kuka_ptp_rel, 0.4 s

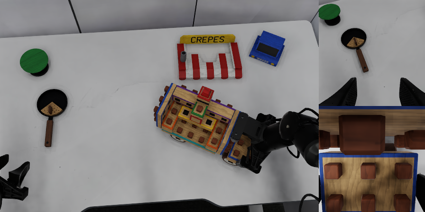R joints -2 88 -44 19 45 -76, 268 -260 89, 13 24 -96, 88 -48 0, 99. L joints 38 46 -28 -51 58 82, 224 296 207, 70 -27 -66, -37 -93 0, 46. Camera 24 -13 940, 40 -2 -92, -6 -100 0

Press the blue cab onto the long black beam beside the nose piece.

R: PTP_REL {A1 -2.02, A2 -4.69, A3 -3.86, A4 -1.93, A5 8.75, A6 1.26}
R: GRIP(99.2)
L: GRIP(46.1)
